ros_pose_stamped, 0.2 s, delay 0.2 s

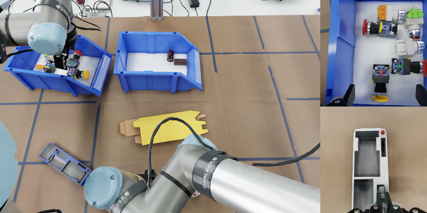R 200 3 49, 1 -34 -94, -100 -3 0, 8. L 660 330 139, 5 26 -96, 99 -16 0, 87. Camera 152 2 771, 44 -1 -90, -2 -100 0
right_pose: {position: {x: 0.1996, y: 0.0029, z: 0.0489}, orientation: {x: 0.706, y: -0.687, z: 0.123, w: 0.122}}
right_gripper: {position: 0.0081}
left_pose: {position: {x: 0.6597, y: 0.3297, z: 0.1386}, orientation: {x: -0.753, y: -0.644, z: -0.103, w: 0.085}}
left_gripper: {position: 0.0875}

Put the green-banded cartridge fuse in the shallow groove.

right_pose: {position: {x: 0.2009, y: 0.0023, z: 0.0447}, orientation: {x: 0.706, y: -0.686, z: 0.124, w: 0.123}}
right_gripper: {position: 0.0002}
left_pose: {position: {x: 0.6599, y: 0.3297, z: 0.1386}, orientation: {x: -0.753, y: -0.644, z: -0.104, w: 0.085}}
